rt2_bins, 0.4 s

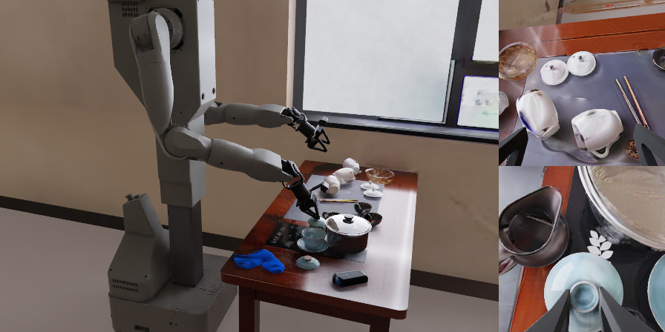R 637 -145 78, 55 6 -83, 10 -99 0, 24. L 603 285 231, 78 7 -62, -2 -99 -15, 89. Base. Camera 880 -1814 892, -28 90 -34, 96 30 0

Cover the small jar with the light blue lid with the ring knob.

0 128 127 122 128 129 128 202 128 128 128 128 128 128 3 128 128 128
